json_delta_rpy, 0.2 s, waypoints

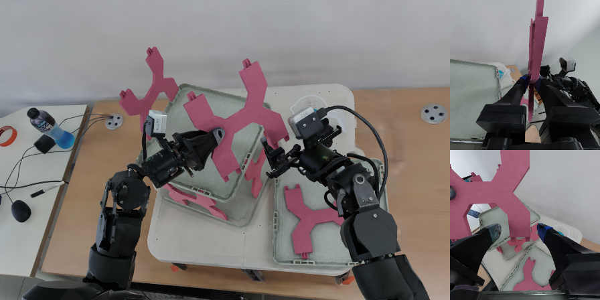R 393 -91 312, 68 69 -25, 67 -72 -16, 66. L 359 9 372, 69 -71 -13, -55 -63 55, 8. Camera -3 -203 993, 44 27 -86, 14 -96 -23

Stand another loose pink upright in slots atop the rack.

{"right": {"position": {"x": -6.7, "y": -6.0, "z": 1.9}, "grip": 0.71}, "left": {"position": {"x": 0.0, "y": 0.0, "z": 0.1}, "grip": 0.00}}
